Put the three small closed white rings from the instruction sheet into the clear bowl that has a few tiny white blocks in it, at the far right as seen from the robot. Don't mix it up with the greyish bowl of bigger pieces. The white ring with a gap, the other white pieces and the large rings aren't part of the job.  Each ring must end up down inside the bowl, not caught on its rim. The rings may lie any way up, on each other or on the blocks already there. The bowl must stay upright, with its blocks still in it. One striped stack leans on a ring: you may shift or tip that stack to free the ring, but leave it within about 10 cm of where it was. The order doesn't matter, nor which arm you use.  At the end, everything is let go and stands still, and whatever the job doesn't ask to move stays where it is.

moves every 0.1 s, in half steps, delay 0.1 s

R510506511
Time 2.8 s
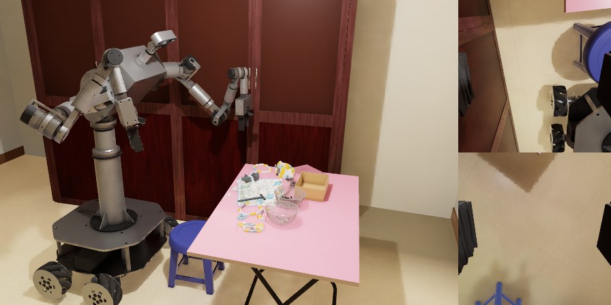C520 R424618592524596489534481408072e371590562 L522667813500600500464500407072e495650839

R524512525
R543526546
R561536563501504497500
R568546575503508497500e526390514
R575550583502508495500e554382525
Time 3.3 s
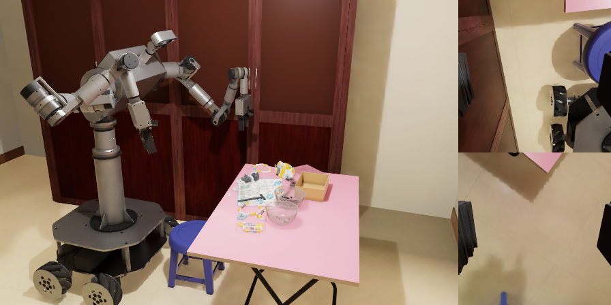C520 R437625606526596490530482406072e375574564 L522667813500600500464500407072e495650839

R578550584504510494500
R577550582505514492500
R579550582505516490473
R580552584505518490473
R580550585506518487490
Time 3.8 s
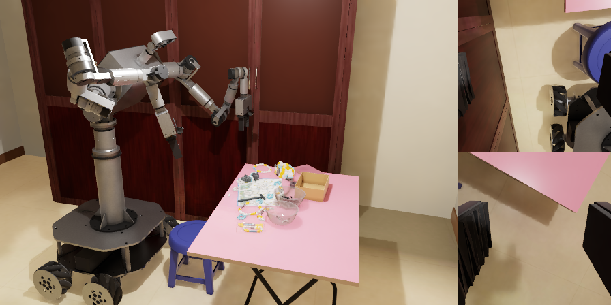C520 R458639629533594490515484402049e398550578 L522667813500600500464500407072e495650839

R580550585508518486500
R580548585507520485500
R581548587507520485500e610492607
R582548589508518486500
R581548587508518486500
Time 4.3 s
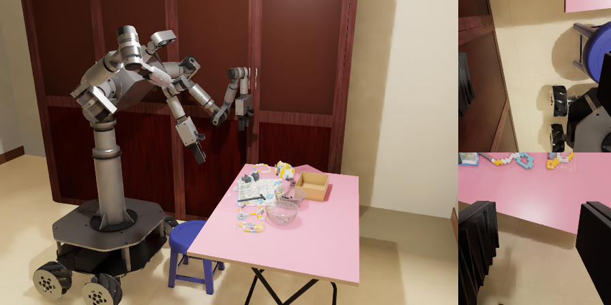C520 R479652651544589489495490401046e428546603 L522667813500600500464500407072e495650839

R582550589508516486500
R582550589508516486500
R582548589506514487500
R582548589505512490500
R582548589505510492500
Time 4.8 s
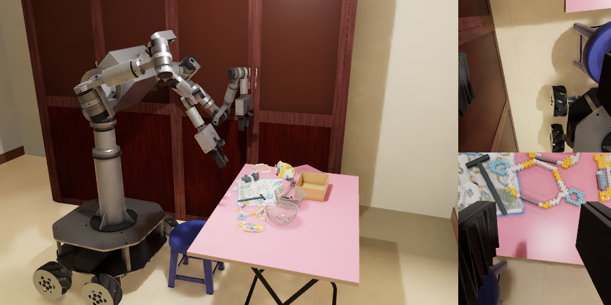C520 R500666675552584487481497402046e446560629 L522667813500600500464500407072e495650839

R584548589504508494500
R581554587
R580560585
R569568573
R556574560
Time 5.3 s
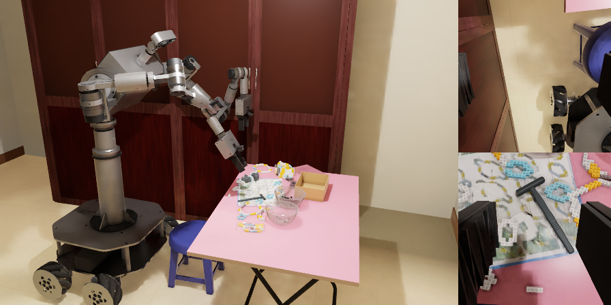C520 R521682697553583486477499403046e452580651 L522667813500600500464500407072e495650839

R534572534
R516566513
R509546501
R506528498e496534501
R508508497e498520494
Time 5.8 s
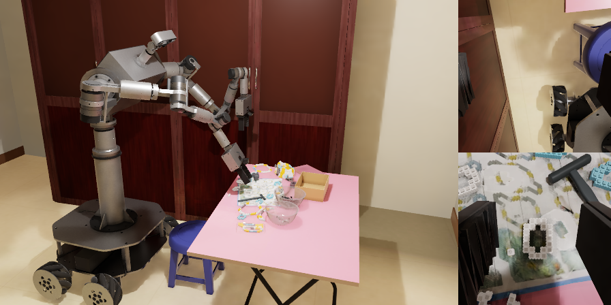C520 R524697703554583487478499402046e451596661 L522667813500600500464500407072e495650839

R508498497
R509492497
R511492496
R511492496
R505496496
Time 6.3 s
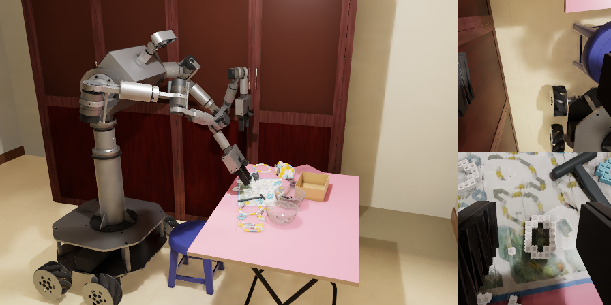C520 R524698703553584487477499403046e451598661 L522667813500600500464500407072e495650839

hold
hold
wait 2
R506508498
R511518496
R509534497500502500500
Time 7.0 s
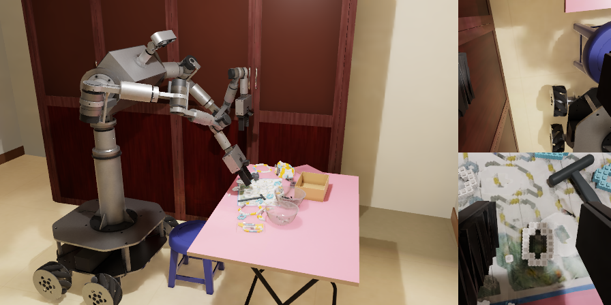C520 R527699701554583487476500403046e450600662 L522667813500600500464500407072e495650839

R508546497
R502542499
R497534499
R498524501
R498516501
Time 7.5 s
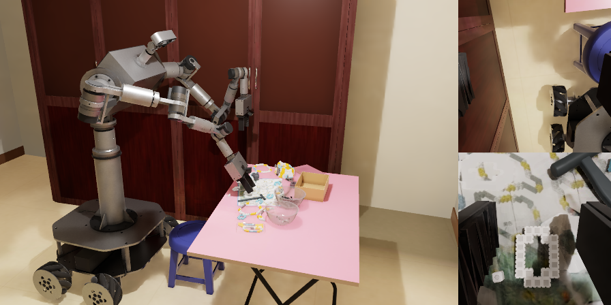C520 R528708701554583486476500403046e448607665 L522667813500600500464500407072e495650839

R500508500500502500475
R500504500500502500475
R500500500500500500491e500508494
Re499508492
hold
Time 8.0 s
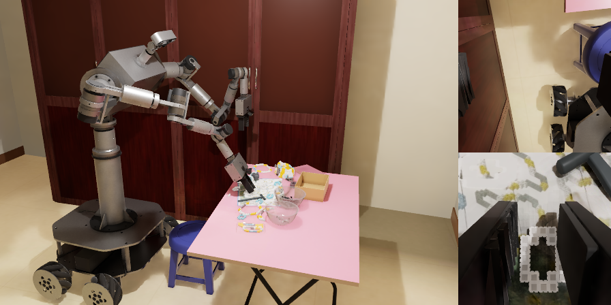C520 R528708701554583486475500403023e447609666 L522667813500600500464500407072e495650839

hold
hold
hold
hold
hold
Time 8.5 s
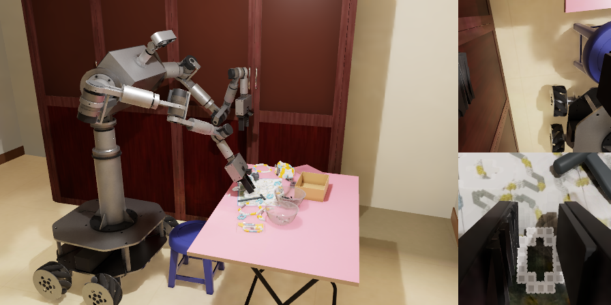C520 R528708701554583486475500403023e447609665 L522667813500600500464500407072e495650839

hold
hold
R500500500500500500519
R500500500500500500519
R500500500500500500505
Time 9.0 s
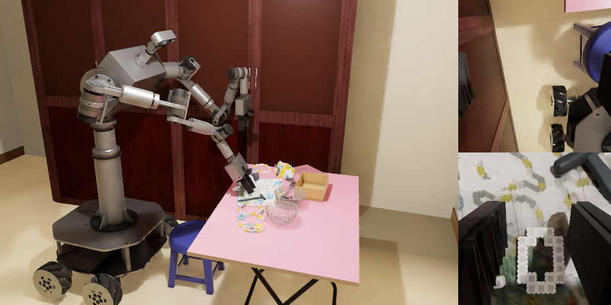C520 R528708701554583486475500403042e447609665 L522667813500600500464500407072e495650839

hold
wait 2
R496506500
R491510499
R492510501
R494508500
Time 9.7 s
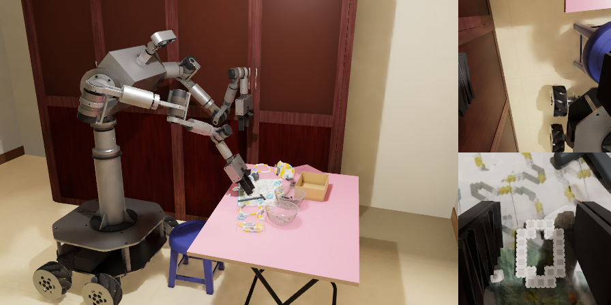C520 R527710701554583486475500403042e447609665 L522667813500600500464500407072e495650839

R496504500500500500480
R498502501500500500480
R500502500500500500493
R500500500500500500495
R500500500500500500495
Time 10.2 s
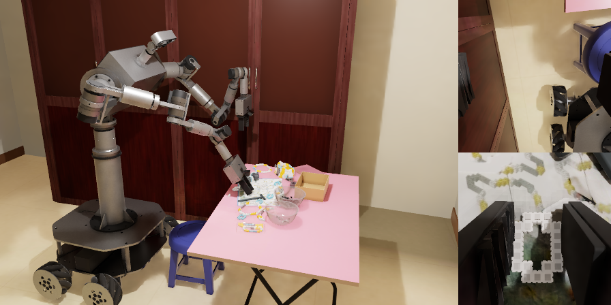C520 R526711701554583487476500403027e448608664 L522667813500600500464500407072e495650839

R500500500500500500495
R500488500500500500505
R500474500
R503446497
R505424496
R519408472500496496500
R529402447500494494500
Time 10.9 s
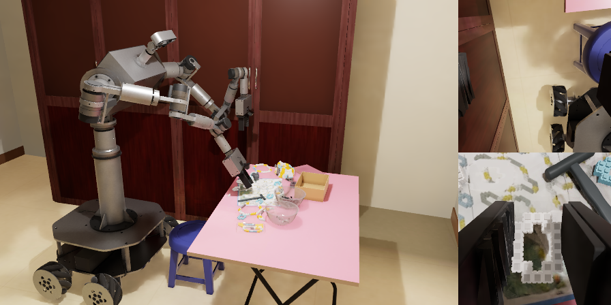C520 R526697700554583488478500403027e451601656 L522667813500600500464500407072e495650839

R546434411498490490500
R555470395498486488500
R554492380497486486500
R553496384499482485500
R555498382497482486500
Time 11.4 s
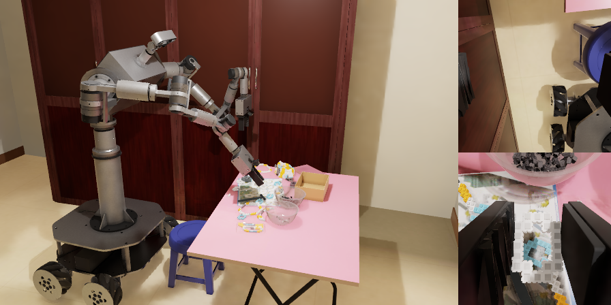C520 R540688673564576495491501400027e453591633 L522667813500600500464500407072e495650839

R554498380497486486500
R553500383498490490500
R553502383499492492500
R544506401
R535516417
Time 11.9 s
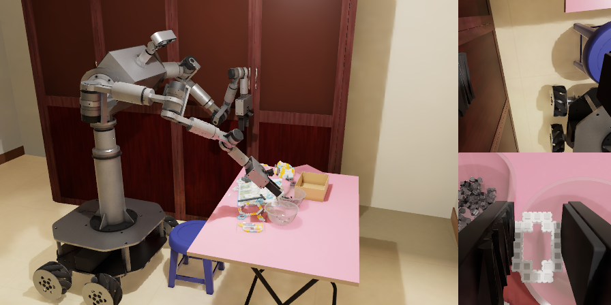C520 R554687644572570501502499400027e449593617 L522667813500600500464500407072e495650839

R523520451
R510524475
R501516491
R499506498
hold
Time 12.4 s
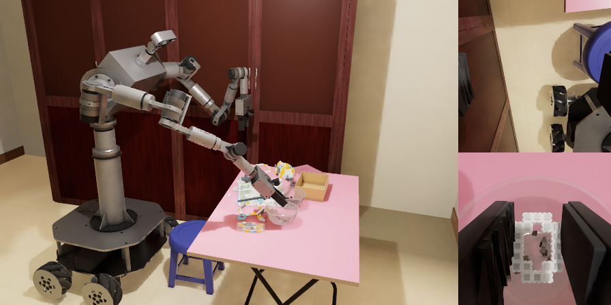C520 R557692638571570501501500400027e448599616 L522667813500600500464500407072e495650839

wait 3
R502512499
R504522500
R501540502
R499554503
R498552501
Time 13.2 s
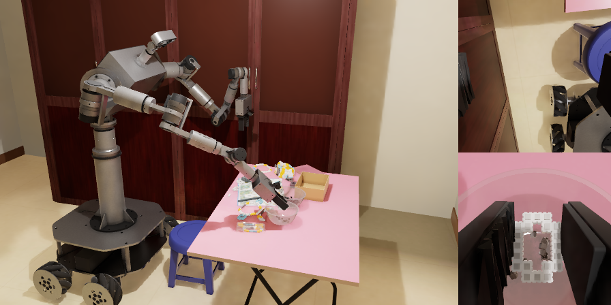C520 R558699638572570501502500400027e448604618 L522667813500600500464500407072e495650839

R498544501
R498530501500500500515
R496520501501500502515
R500508500501500502505
hold
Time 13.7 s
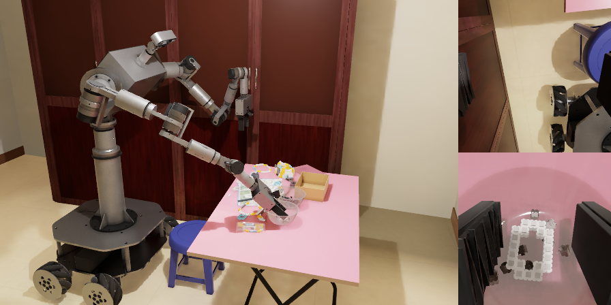C520 R558705638571570501502500400042e447612622 L522667813500600500464500407072e495650839

hold
hold
hold
R501484502
R501468502
R501434508
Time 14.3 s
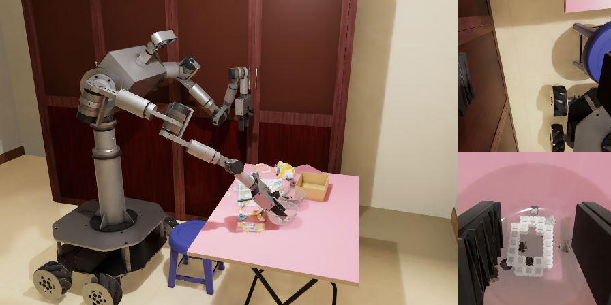C520 R557703639571570501501501400042e448608621 L522667813500600500464500407072e495650839

R499408513
R494420560498496494500
R488448600499492492500
R483472628500484489516
R479490629500482487516
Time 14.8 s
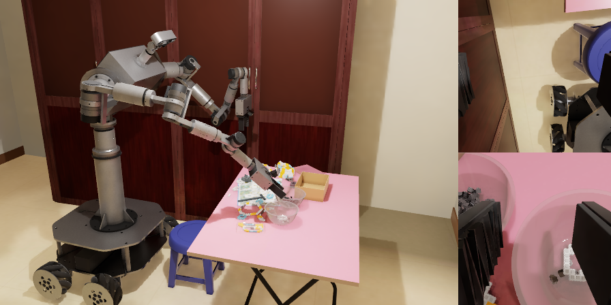C520 R555687656575566505505501400053e451595622 L522667813500600500464500407072e495650839

R478498632501478487505
R476500632501478487500
R475500629501482487500
R476500632502482489500
R476504632501486491500
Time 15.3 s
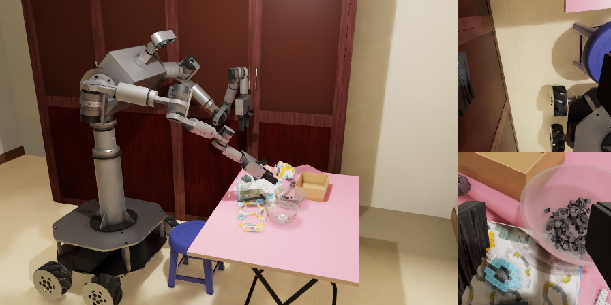C520 R549686691580557519523500403058e452599635 L522667813500600500464500407072e495650839

R476508630500490496500
R479524616
R482538601
R485556563
R491564529
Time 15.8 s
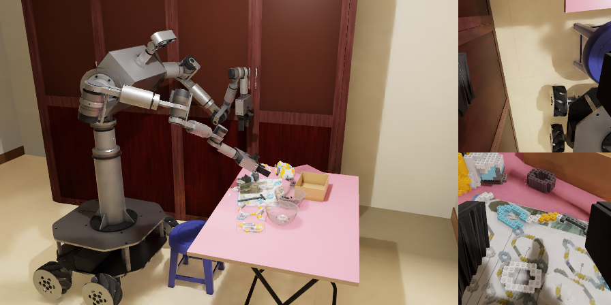C520 R544693719580555524528501404058e450608652 L522667813500600500464500407072e495650839

R496550508
R498534501
R498516501e491520503
R499506498e497512497
hold
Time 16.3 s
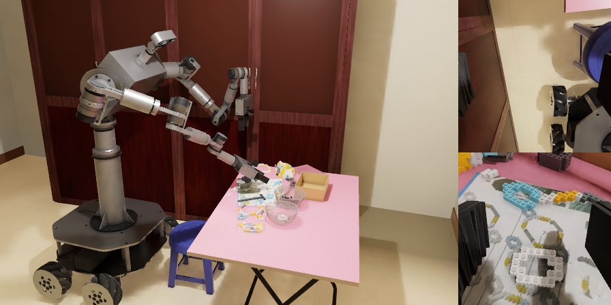C520 R545701719580555523527500404058e447615659 L522667813500600500464500407072e495650839

hold
hold
R498512501
R499524503
R499534503
R496538501
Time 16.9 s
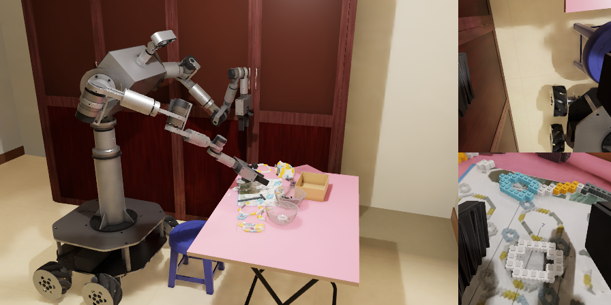C520 R544705719580555523527500404058e445618661 L522667813500600500464500407072e495650839

R496530501
R498520501
R500508500500498500475
R500504500500498500475
R499502498500500500491
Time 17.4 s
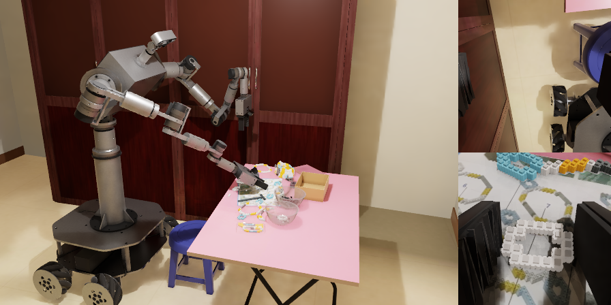C520 R544710720580555524528501404039e443622665 L522667813500600500464500407072e495650839

R500500500500500500494
R500500500500500500494
R500500500500500500494
R500500500500500500504
R500488500
R500476500
R501448497
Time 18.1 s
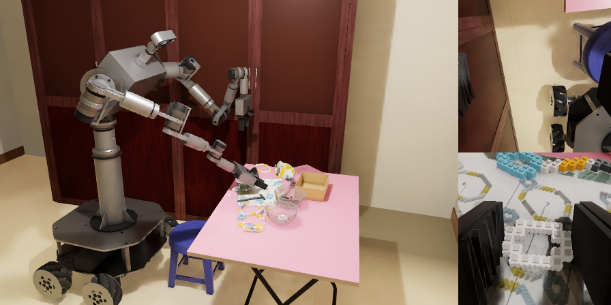C520 R543709719580555524528500404039e444619661 L522667813500600500464500407072e495650839

R502428495
R510410469500502500500
R512402446501504502500
R520434410500508504500
R522468387498512507500
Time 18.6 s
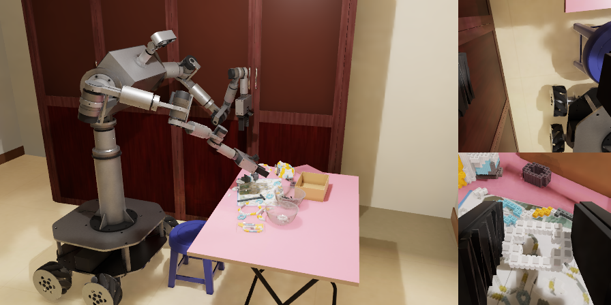C520 R545688710579557522526501404039e451605645 L522667813500600500464500407072e495650839

R524488374497516510500
R521496377498518511500
R522498375498518511500
R522498375500518511500
R522498375500518511500
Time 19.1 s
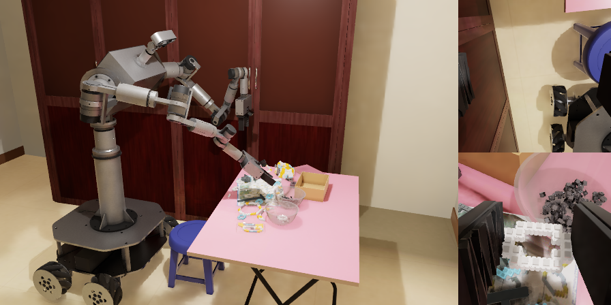C520 R550688676575566508511500401039e452598629 L522667813500600500464500407072e495650839

R522500375499516509500
R521500377498512507500
R519500378500508504500
R516506398
R511514415
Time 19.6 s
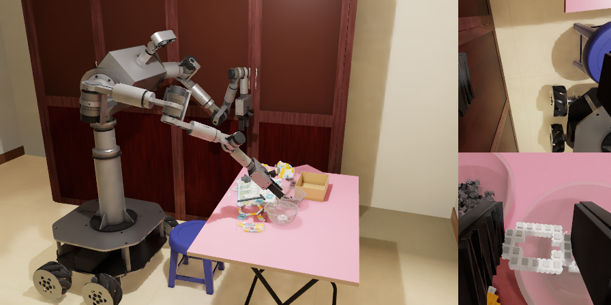C520 R556687645572569501502499400039e449597617 L522667813500600500464500407072e495650839

R505520449
R503524473
R501516491
R499506498
hold
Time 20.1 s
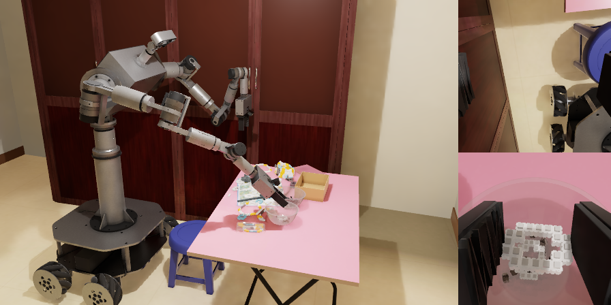C520 R557692638572570501502500400039e447601614 L522667813500600500464500407072e495650839

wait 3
R501510502
R501518502
R501536502
R500548500
R498548501
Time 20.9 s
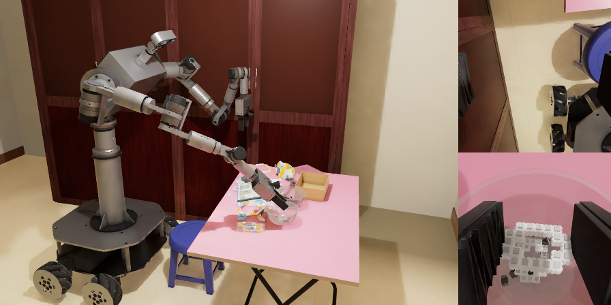C520 R557698638572570501502500400039e447605617 L522667813500600500464500407072e495650839

R498538501
R498526501500500500515
R498516501500500500515
R500508500500500500505
hold
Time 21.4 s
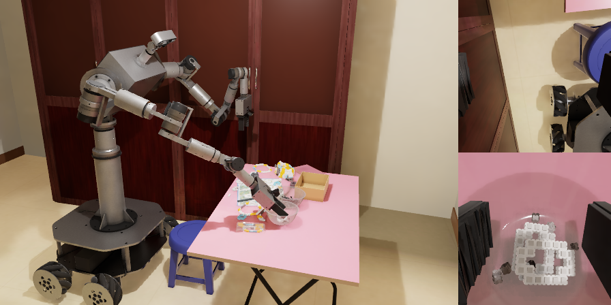C520 R557704639572570501502500400054e447610620 L522667813500600500464500407072e495650839

hold
hold
hold
R500486500
R500470500
R497440510
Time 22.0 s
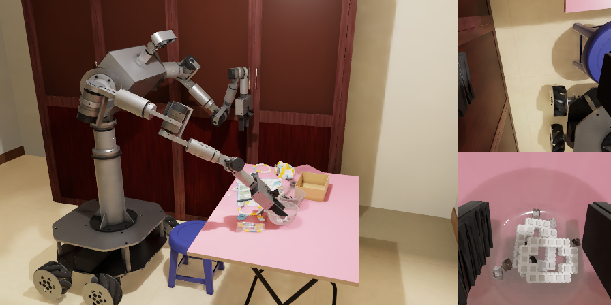C520 R557702639571570501501501400054e447607619 L522667813500600500464500407072e495650839

R495418515
R481428554499494498500
R465452590499492498500
R458476611499480498506
R455490615500472496506
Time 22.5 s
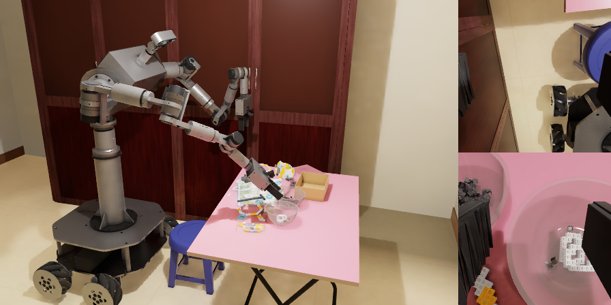C520 R551687655572569506508500400057e449595616 L522667813500600500464500407072e495650839

R452498613502468495500
R451500616500462496500
R451500616502460495500
R451500616502458493500
R450502612502460493500
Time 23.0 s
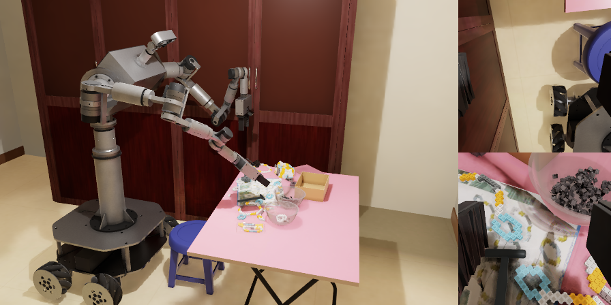C520 R538686686569565532541501409059e450594619 L522667813500600500464500407072e495650839

R450502612502462495500
R450502614501470497500
R452500613501476497500
R453500615501484497500
R452504613499494498500
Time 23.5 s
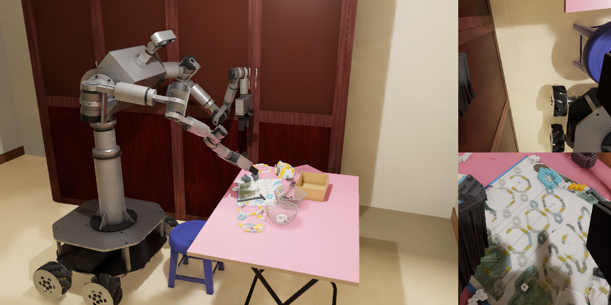C520 R525687716561562549563500422059e452597629 L522667813500600500464500407072e495650839

R453518605e498556552
R459532592
R473548555
R487554524
R496546506
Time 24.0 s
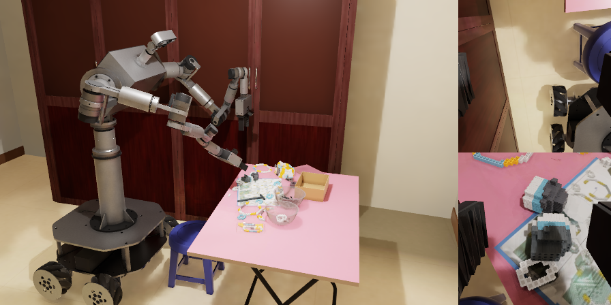C520 R517696734561562550564499423059e451608640 L522667813500600500464500407072e495650839

R498532501
R498514501
hold
hold
hold
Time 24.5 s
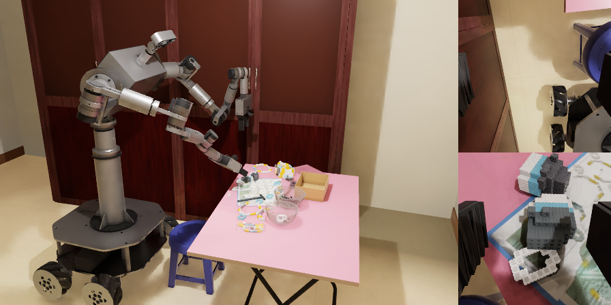C520 R517699735560562550564500423059e449613642 L522667813500600500464500407072e495650839

R501510502
R501518504
R501530504
R501540504
R499538503
R498530501
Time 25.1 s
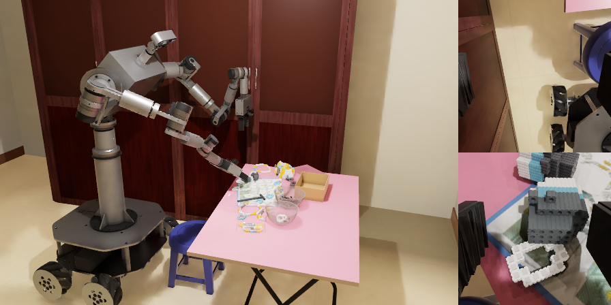C520 R517707736560562550564500423059e448617645 L522667813500600500464500407072e495650839

R498520501
R498514501
R500506500500500500476
R500502500500500500476
R500500500500500500491
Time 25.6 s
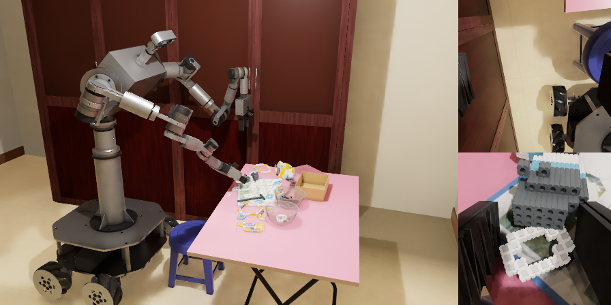C520 R517710736560562550564500423041e447620646 L522667813500600500464500407072e495650839

R500502500500500500494
R500500500500500500494
R500500500500500500494
R500500500500500500504
hold
R497494497
R494488496
R488478490
R482474485
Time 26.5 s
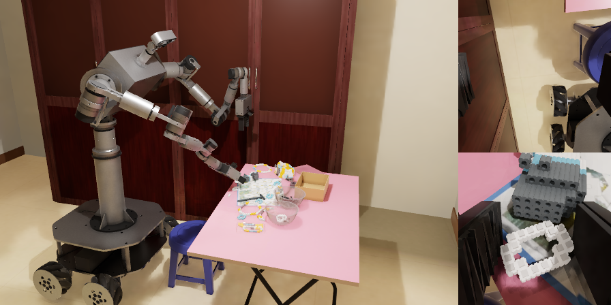C520 R515709735560562550564500423041e447618643 L522667813500600500464500407072e495650839

R490456489
R496438495
R507424489500502500500
R511418479
R528438443500508500500
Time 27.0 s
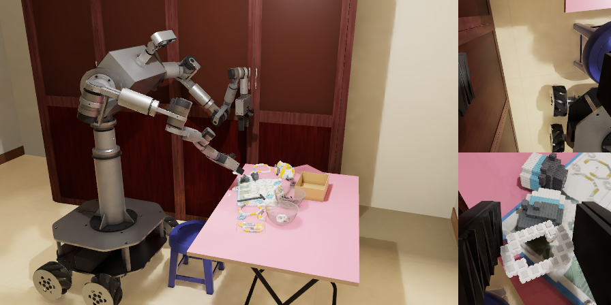C520 R514692732560562550563500423041e450609635 L522667813500600500464500407072e495650839

R545462409501516502500
R551484390499524503500
R553494384497528503500
R553500384498530505500
R554500386500534504500
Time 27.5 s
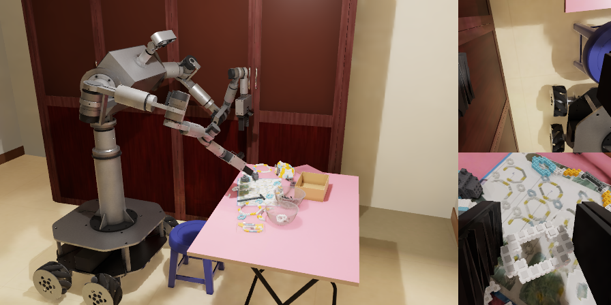C520 R526688705567565536546501411041e450602623 L522667813500600500464500407072e495650839

R553500384500536504500
R552500385498536505500
R552498385498534505500
R552498387500532504500
R552498385499528503500
